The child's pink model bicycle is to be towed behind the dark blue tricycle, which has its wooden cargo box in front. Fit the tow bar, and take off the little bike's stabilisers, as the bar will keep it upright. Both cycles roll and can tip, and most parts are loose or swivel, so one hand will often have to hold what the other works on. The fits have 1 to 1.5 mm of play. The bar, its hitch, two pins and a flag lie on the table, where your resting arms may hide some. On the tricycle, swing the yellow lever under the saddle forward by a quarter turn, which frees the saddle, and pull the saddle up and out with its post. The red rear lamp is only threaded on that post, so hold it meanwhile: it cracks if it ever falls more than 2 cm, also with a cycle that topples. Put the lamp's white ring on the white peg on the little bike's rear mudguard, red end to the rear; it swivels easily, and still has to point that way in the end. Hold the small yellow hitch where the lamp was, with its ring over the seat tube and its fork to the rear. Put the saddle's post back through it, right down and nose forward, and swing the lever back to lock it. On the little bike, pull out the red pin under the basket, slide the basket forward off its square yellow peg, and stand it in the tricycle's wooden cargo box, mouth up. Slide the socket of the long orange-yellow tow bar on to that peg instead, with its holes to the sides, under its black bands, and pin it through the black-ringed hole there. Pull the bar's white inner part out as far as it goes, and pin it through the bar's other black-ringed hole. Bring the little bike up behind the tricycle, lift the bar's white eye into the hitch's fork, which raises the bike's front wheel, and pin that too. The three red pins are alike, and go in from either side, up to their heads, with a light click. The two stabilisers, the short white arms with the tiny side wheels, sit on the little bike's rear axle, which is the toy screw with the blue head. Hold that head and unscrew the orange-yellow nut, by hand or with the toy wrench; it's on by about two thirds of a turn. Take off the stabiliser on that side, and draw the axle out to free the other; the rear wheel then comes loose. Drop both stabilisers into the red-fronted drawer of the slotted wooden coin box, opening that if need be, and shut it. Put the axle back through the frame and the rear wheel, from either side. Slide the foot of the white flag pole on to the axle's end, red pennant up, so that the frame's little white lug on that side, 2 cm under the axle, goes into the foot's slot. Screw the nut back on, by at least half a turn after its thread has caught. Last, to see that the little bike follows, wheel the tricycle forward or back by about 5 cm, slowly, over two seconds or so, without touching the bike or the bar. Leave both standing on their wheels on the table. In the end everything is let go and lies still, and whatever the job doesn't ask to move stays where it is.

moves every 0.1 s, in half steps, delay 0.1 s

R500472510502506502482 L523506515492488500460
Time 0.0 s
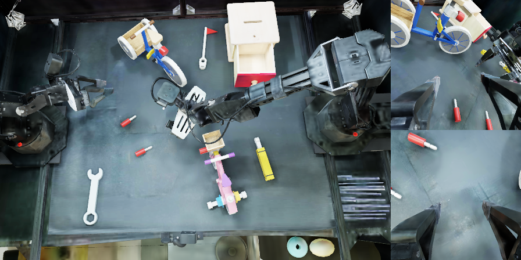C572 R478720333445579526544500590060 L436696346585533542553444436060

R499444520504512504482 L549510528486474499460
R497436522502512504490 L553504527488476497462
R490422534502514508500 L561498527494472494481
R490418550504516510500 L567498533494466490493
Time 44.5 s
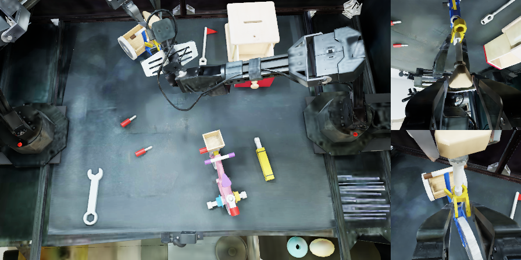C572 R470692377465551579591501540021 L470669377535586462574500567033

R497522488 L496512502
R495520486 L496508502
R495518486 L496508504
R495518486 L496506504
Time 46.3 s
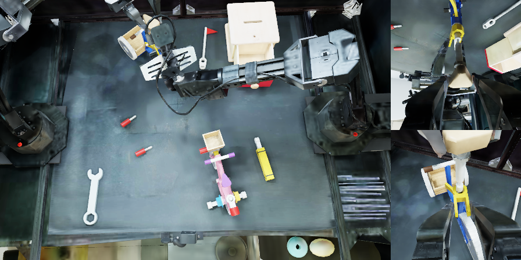C572 R470695375466552579592500540021 L469674377533586462574501567033

L500516500
L502512498
L502514498
L502516498
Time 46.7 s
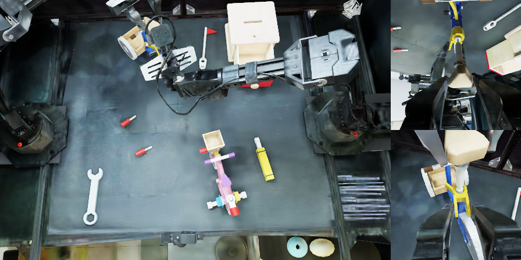C572 R470695375466552579592500540021 L469676377534586461574501567033

L502514500
L502514498
L500516500
L500514498
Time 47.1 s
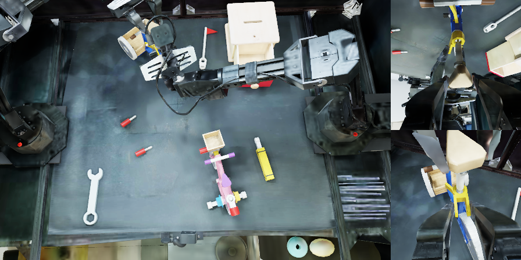C572 R470695375466551579592500540021 L469679377534586461574501567033

L500514500
L502516498
L500514498
L502514498
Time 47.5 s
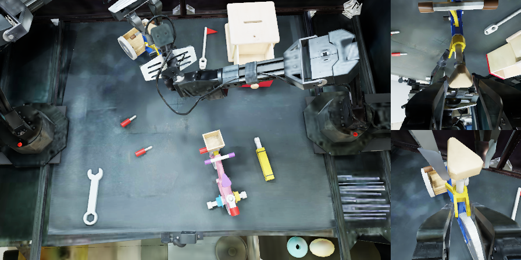C572 R470695375466551579592500540021 L469681377534586461574501567033

L502516498
L502514498
L500516498
L500516500
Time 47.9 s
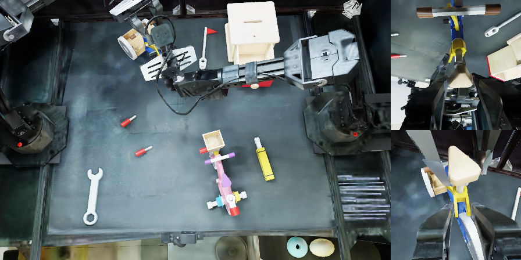C572 R470695375466551579592500540021 L469684377534586461574501567033

L502514500
L502514500
L502516500
L500516496
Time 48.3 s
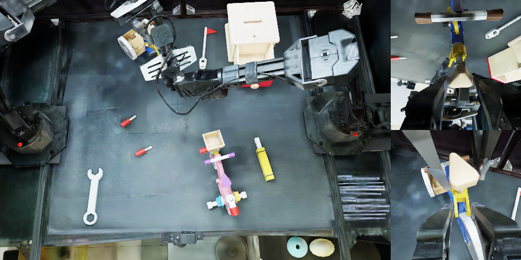C572 R470695375466551579592500540021 L469686377534586461574501567033

L500516498
L500516498
L500514498
L502510498
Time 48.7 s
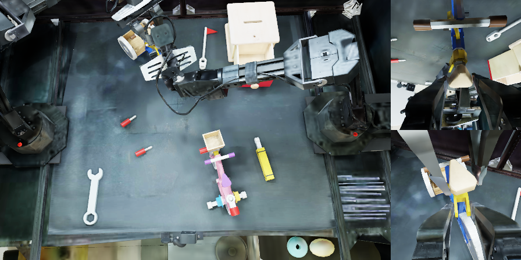C572 R470695375466551579592500540021 L469689377534586461574501567033

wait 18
R500500500
L500500500500500500521
L500502500500500500521
L500500500500500500518
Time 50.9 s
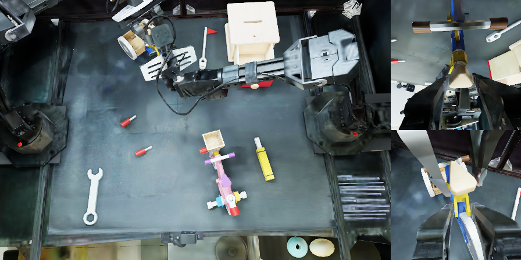C572 R470695375466551579592500540021 L469690377534586462574501567043

L500496498
L500496498
L500496498
hold
L490480508
R502502502 L485464513
